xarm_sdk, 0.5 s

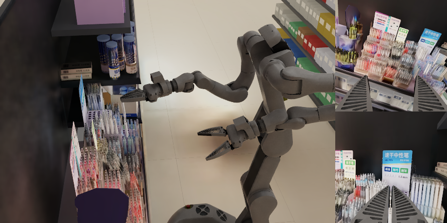R 645 -47 366, 95 29 -4, 30 -95 3, 5. L 316 263 302, 95 1 -32, 11 -95 28, 119. Camera 621 1561 1385, -10 -82 -56, -99 12 0
right.set_servo_cartesian([644.7, -46.8, 366.4, 144.4, -87.2, 52.8])
right.set_gripper_position(36)
left.set_servo_cartesian([316.2, 263.1, 302.1, 138.6, -64.7, 44.9])
left.set_gripper_position(842)

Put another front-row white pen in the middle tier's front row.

right.set_servo_cartesian([638.7, -49.3, 311.7, 145.3, -86.8, 51.6])
right.set_gripper_position(10)
